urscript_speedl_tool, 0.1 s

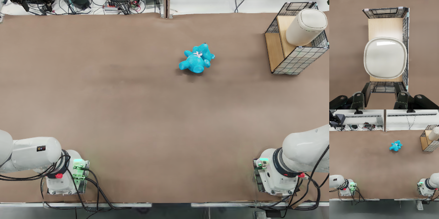R 723 622 718, 0 100 0, 100 0 -3, 42. Camera 1048, -1 94 35, 100 1 0

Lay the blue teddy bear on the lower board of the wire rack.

speedl(in_tool([0.002, 0.001, 0.005, 0.00, 0.00, 0.00]), a=5)
rq_move(136)
